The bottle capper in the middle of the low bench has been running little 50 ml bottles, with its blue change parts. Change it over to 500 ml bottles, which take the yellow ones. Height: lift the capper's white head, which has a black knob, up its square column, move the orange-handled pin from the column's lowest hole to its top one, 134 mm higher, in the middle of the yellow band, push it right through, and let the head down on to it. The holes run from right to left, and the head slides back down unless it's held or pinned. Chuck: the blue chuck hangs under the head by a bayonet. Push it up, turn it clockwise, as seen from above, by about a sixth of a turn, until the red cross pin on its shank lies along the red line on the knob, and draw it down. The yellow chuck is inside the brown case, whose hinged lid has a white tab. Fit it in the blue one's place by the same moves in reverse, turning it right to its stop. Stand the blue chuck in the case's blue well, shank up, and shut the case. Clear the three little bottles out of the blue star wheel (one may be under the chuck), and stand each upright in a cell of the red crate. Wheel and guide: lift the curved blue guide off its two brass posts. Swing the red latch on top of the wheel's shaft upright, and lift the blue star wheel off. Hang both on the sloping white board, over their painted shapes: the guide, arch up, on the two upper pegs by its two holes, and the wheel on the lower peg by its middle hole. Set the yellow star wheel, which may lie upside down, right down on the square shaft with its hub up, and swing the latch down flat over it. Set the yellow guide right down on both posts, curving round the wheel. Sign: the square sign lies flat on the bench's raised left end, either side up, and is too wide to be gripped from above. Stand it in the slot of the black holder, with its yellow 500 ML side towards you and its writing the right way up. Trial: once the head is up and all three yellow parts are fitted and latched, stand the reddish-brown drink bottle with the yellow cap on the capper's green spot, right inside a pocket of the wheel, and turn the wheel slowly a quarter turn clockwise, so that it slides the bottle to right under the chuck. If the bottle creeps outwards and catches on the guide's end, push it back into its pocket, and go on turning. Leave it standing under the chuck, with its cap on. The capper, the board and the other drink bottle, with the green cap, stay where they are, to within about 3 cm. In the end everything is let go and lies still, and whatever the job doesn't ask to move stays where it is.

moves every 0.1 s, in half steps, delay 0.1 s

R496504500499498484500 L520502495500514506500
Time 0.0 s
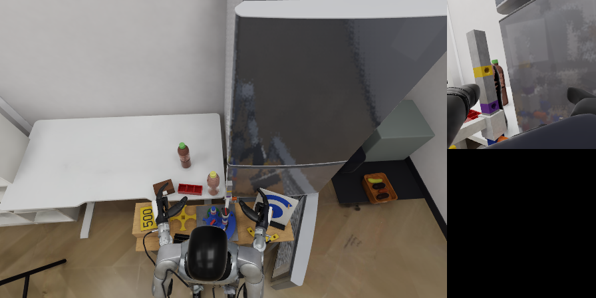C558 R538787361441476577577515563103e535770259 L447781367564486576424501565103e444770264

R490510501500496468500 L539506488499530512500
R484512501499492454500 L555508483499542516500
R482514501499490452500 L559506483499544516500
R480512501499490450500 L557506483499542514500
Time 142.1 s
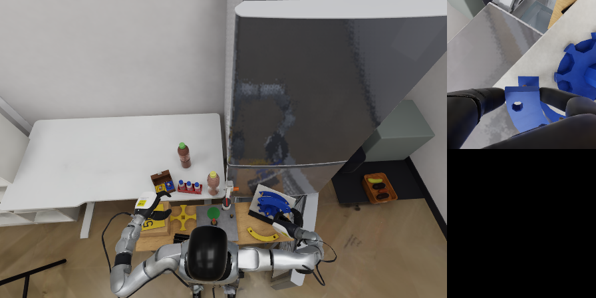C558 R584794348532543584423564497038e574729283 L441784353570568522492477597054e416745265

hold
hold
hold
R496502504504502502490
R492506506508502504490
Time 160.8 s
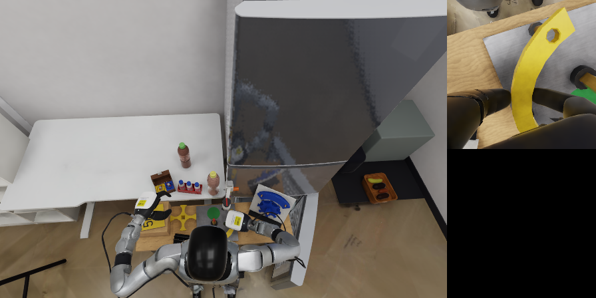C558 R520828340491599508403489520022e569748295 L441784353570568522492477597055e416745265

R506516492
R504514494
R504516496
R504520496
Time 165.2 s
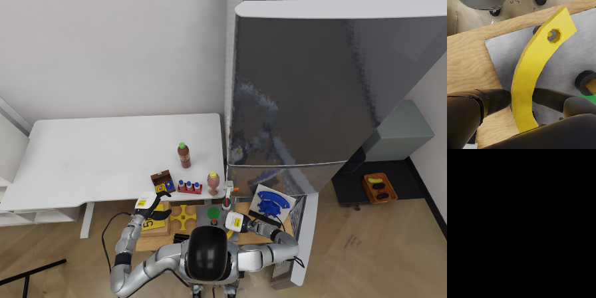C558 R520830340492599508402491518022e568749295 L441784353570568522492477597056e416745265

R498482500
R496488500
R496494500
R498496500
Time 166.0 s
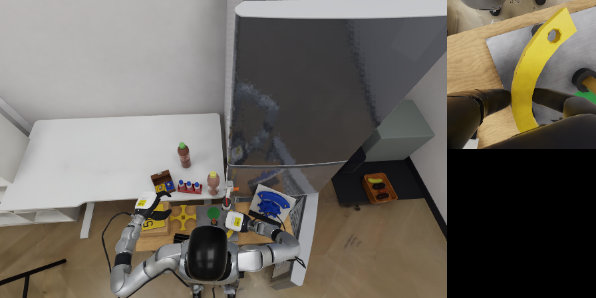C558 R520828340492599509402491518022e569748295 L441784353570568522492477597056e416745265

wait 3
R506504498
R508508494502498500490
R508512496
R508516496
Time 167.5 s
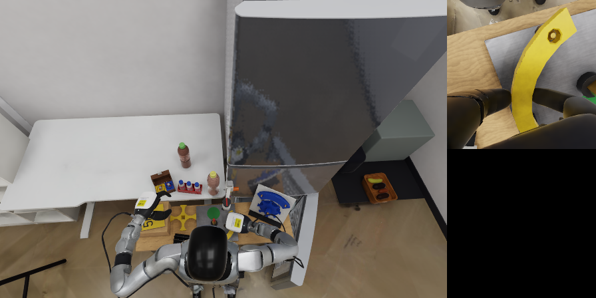C558 R520832339491599509402490517022e568750296 L441784353570568522492477597056e416745265

R504516496
R504512496
R504508498
R504508498
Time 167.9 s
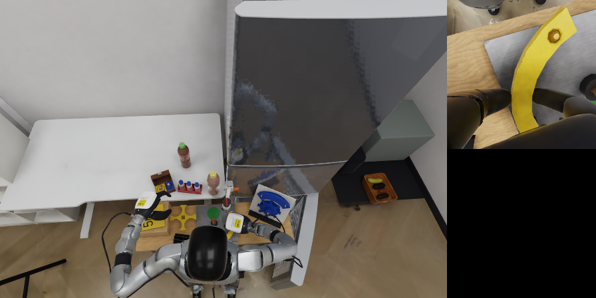C558 R520833339491599509402490517022e567751296 L441784353570568522492477597056e416745265

R504506498
R504506496
R504504496
R504504498
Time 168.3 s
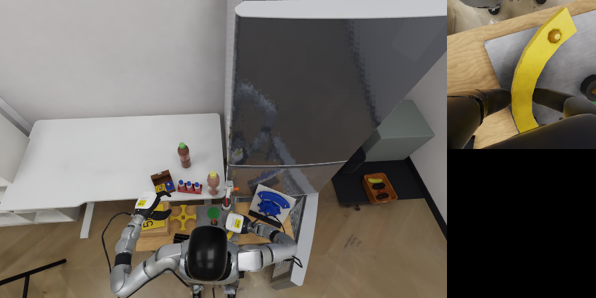C558 R520834339491599509402490517022e567752296 L441784353570568522492477597056e416745265

R504504498
R504504498
R504502498
R504502498
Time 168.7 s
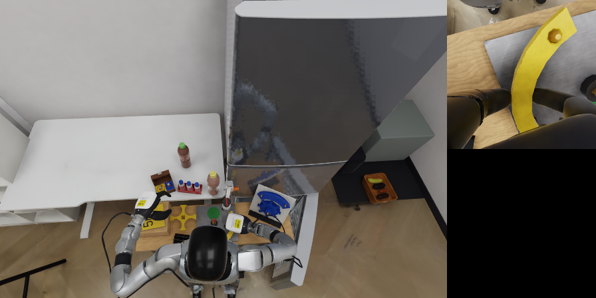C558 R520834339491599510402490517022e567752296 L441784353570568522492477597056e416745265

R502502498
hold
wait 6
R502502498498502500526 L506516500501508512512
R502502498498502500526 L512532497503516524512
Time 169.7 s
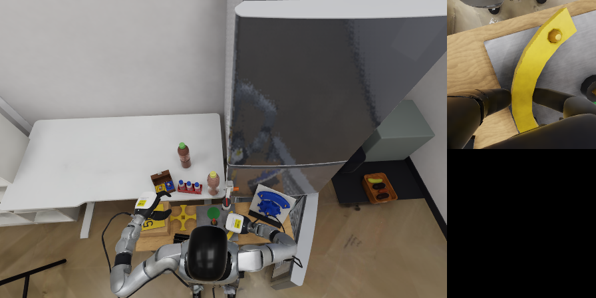C558 R520834339491599510402490517022e567752296 L441784354570568522492477597057e416745266

R502502500498502500520 L518546495504522534508
R494494502500500504506 L520552491504524536500
R492464500500500508500 L520552493504524538500
R492434496501500512500 L522552493504526538500
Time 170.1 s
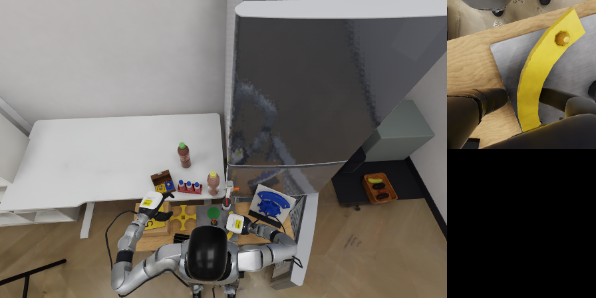C558 R522835338493599508402492518034e567751295 L444791353559579516508474596061e416746268

R492424494497502522505 L522552493504526538500
R491432490494504532500 L520552493504524538500
R489438491492506540500 L520552491504524538500
R496438494492508542500 L520550493504524538500
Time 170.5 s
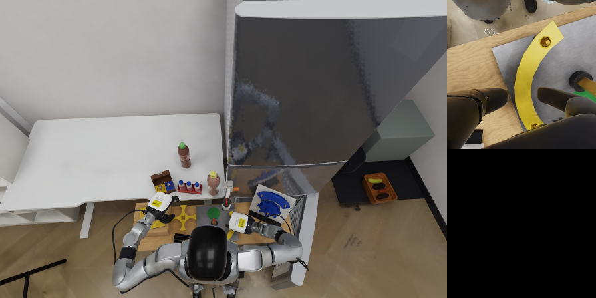C558 R522824336481598505404480520035e570745293 L447799352543590511527476593061e415748271

R502442494490510541500 L520550493504524536500
R504442492490510541500 L522550493504524536500
R504444492490508539500 L522552491504524536500
R504446494492508538500 L522552491504526538500
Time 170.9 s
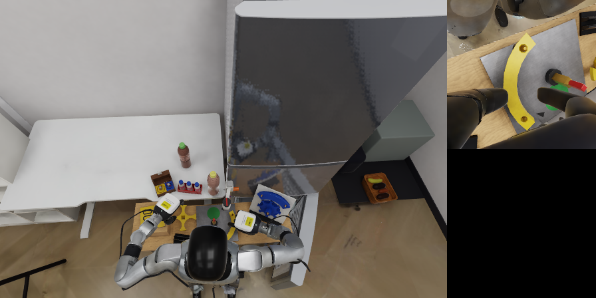C558 R521815334459591501412460526035e571743292 L450807351524597509545481587061e416750273

R506458494492508531500 L522554491504526538500
R504464496493506526500 L522554491504526538500
R502478498497504516500 L516554493503518526500
R502490500498502508500 L510550493501510516500
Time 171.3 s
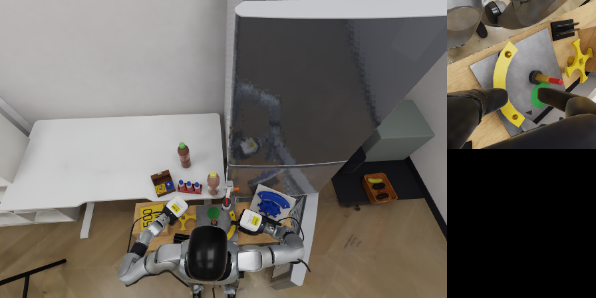C558 R522808333444583500421447531035e571743292 L452815350505599510560489579061e417753276

R500496502 L504544496501506510500
L504534498500506506500
L506528498502506504500
L508524498
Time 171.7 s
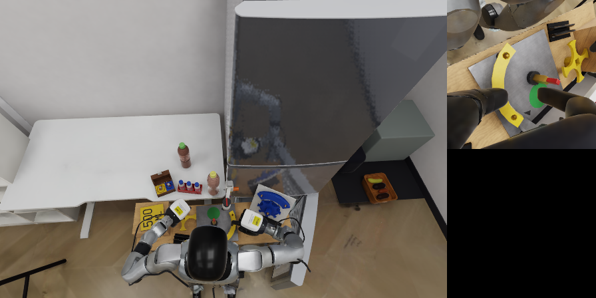C558 R522807333442582500423445532035e571744292 L452822350500599510563492577062e419756277

L508520498500504502500
L508518500
L508518500502504504500
L508516500
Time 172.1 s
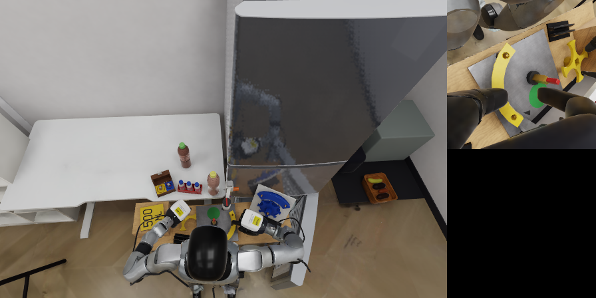C558 R522807333442581500423445532035e571744293 L452826350499600510564493577062e420758278

L508510500
L508504502
L510500501
L510500501
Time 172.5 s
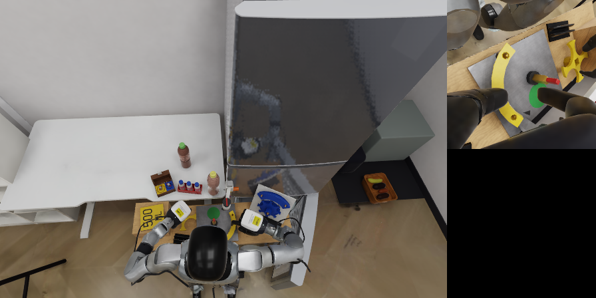C558 R522807333442581500423445532035e571744293 L452827350497599510564494577062e420758278

L510500499
L510500499
L508500500
L506498500
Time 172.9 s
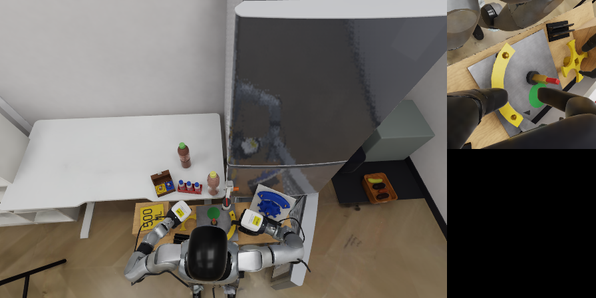C558 R522807333442581500423445532035e571744293 L452827350497599511564494576062e420758278

L506498502
L504498502
hold
hold
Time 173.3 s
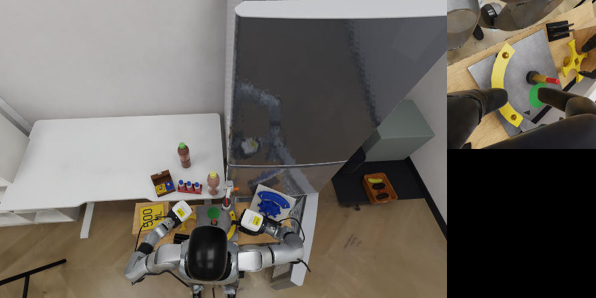C558 R522807333442581500423445532035e571744292 L453827350498599511565493576062e421759278

hold
R495514480493502488540
R490530460487502477540
R483538447482504471524
